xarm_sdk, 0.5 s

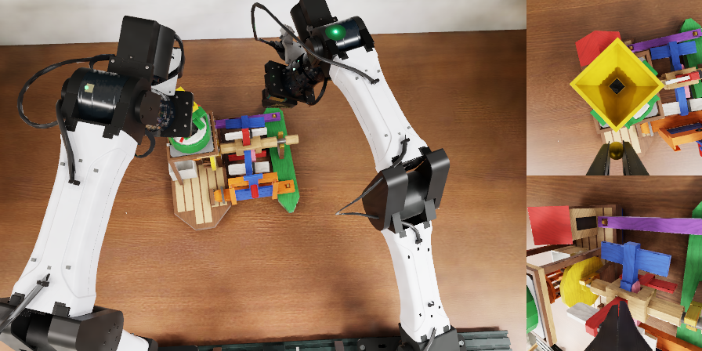R 473 4 174, 2 57 -82, 9 -82 -57, 0. L 376 166 296, 43 -4 -90, -11 -99 -1, 8. Camera 19 32 914, 37 -2 -93, -4 -100 0
right.set_servo_cartesian([473.0, 3.5, 173.6, -145.3, -3.6, 3.5])
right.set_gripper_position(0)
left.set_servo_cartesian([376.5, 165.9, 295.9, -179.1, -25.8, -6.9])
left.set_gripper_position(73)

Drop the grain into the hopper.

right.set_servo_cartesian([473.0, 3.5, 173.8, -145.3, -3.7, 3.5])
left.set_servo_cartesian([407.2, 161.4, 296.4, -180.1, -27.7, -8.1])
left.set_gripper_position(0)
